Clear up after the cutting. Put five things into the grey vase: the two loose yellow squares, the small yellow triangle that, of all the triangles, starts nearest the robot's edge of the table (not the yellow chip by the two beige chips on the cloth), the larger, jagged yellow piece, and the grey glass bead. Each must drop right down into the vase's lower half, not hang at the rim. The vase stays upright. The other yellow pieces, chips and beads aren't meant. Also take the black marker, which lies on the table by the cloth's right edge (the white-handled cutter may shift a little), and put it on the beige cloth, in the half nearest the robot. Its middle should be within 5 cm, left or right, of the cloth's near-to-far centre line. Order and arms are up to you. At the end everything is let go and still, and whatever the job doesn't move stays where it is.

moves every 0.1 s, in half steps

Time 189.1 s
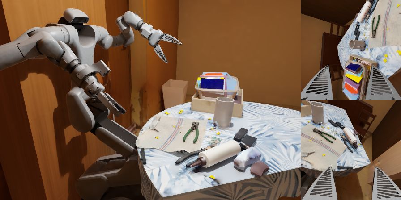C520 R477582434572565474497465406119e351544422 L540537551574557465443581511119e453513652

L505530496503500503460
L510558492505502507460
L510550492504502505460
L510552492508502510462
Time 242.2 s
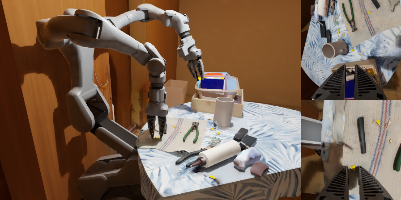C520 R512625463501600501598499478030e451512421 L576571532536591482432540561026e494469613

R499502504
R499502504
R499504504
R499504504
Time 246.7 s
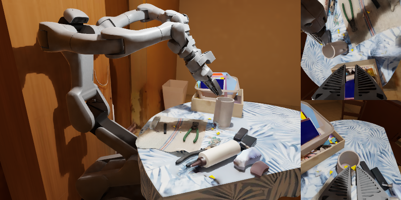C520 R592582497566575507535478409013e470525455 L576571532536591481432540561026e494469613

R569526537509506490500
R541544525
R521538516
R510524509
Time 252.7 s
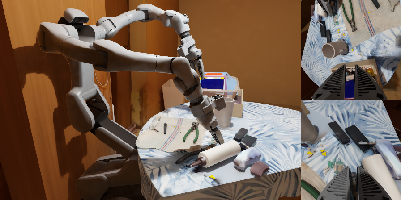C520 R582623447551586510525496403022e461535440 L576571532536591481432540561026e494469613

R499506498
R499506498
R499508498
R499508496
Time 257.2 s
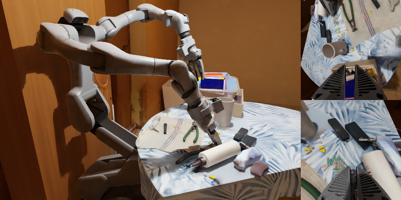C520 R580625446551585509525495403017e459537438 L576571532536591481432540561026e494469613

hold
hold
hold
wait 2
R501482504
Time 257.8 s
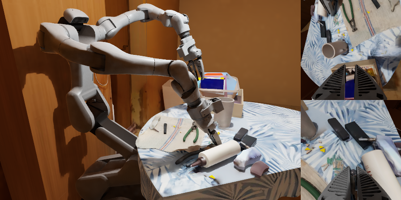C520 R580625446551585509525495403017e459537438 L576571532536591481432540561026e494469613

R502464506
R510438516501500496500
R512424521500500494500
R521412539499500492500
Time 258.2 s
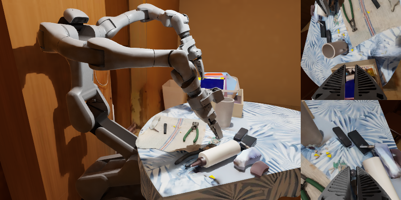C520 R580615449552585509525495403017e459533436 L576571532536591481432540561026e494469613

R527402556500500489500
R533406579500500487500
R537414591500500487500
R541424606500498487500
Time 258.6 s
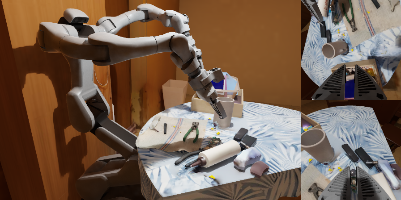C520 R588595465560580508523493403017e463529440 L576571532536591481432540561026e494469613

R545430611499498485500
R546444620500498487500
R550452624502498487500
R550468618502498489500
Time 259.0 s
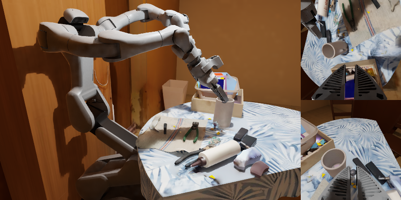C520 R595586484566575507523490403017e468527451 L576571532536591481432540561026e494469613

R545484611503500490500e521504592
R534510581500500494500e512512579
R520538565
R512536534
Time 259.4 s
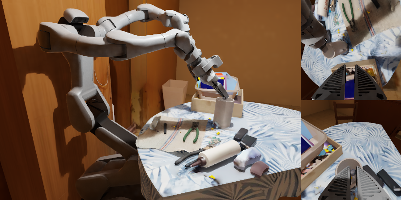C520 R602588501568573508522490403017e471528466 L576571532536591481432540561026e494469613

R509524518
R507514506
R503504503
hold
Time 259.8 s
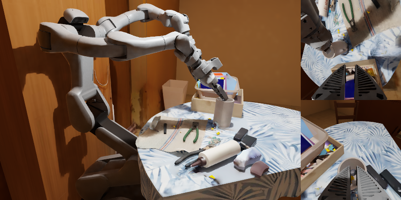C520 R603590503568573509523490403017e471529469 L576571532536591481432540561026e494469613

hold
R504502499
R504502499
R504500499
hold
R504500499
hold
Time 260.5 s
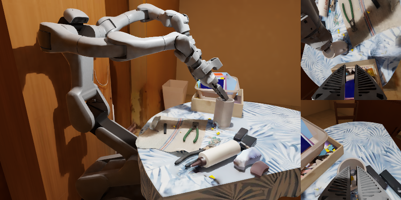C520 R603590502569572508522490403017e471529468 L576571532536591481432540561026e494469613

hold
hold
R500500500499500498514
R500500500499500498509
hold
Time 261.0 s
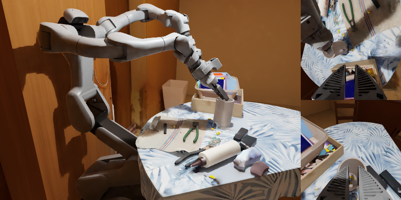C520 R603590502569572508522489403026e471530468 L576571532536591481432540561026e494469613

hold
hold
hold
hold
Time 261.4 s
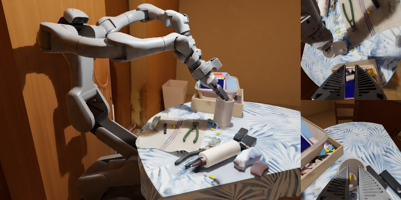C520 R603590502569572508522489403026e471530468 L576571532536591481432540561026e494469613

hold
hold
R496484499
R493472498
R471466489
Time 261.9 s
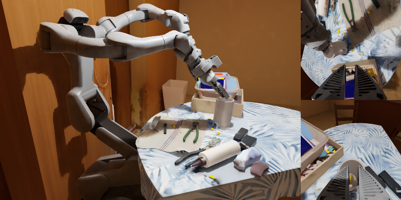C520 R602586502570571508522490403026e470530465 L576571532536591481432540561026e494469613

R455458482
R431470468
R413480461
R408494457
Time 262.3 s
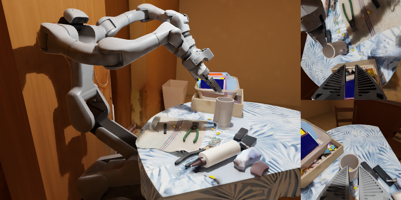C520 R588577497570571508522490403026e466534452 L576571532536591481432540561026e494469613

R411500460
R426506467
R438508471e466502436
R457508482e474486441
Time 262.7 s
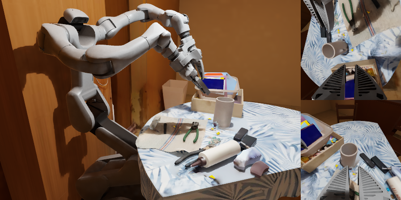C520 R574578492569572509523490403026e460539440 L576571532536591481432540561026e494469613

R479492478
R490492489
R495500498
hold
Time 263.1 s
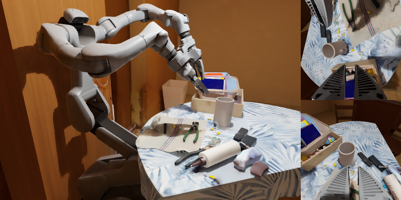C520 R572577490569572508522489403026e458538436 L576571532536591481432540561026e494469613

hold
hold
hold
hold
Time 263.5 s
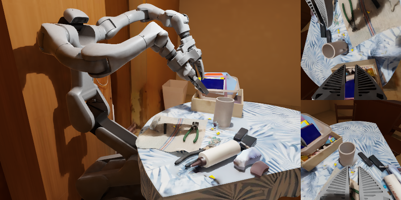C520 R572577490569572508522490403026e458538436 L576571532536591481432540561026e494469613

hold
hold
hold
hold
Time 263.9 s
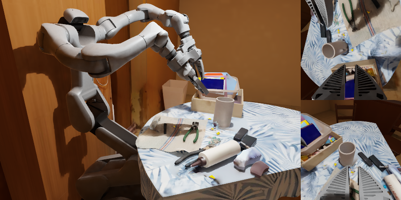C520 R572577490569572508522490403026e458538436 L576571532536591481432540561026e494469613

hold
hold
hold
hold
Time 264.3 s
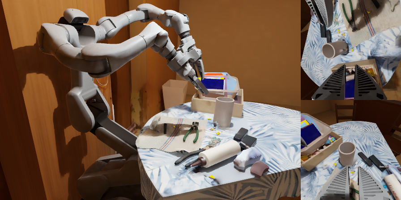C520 R572577490569572508522490403026e458538436 L576571532536591481432540561026e494469613

done
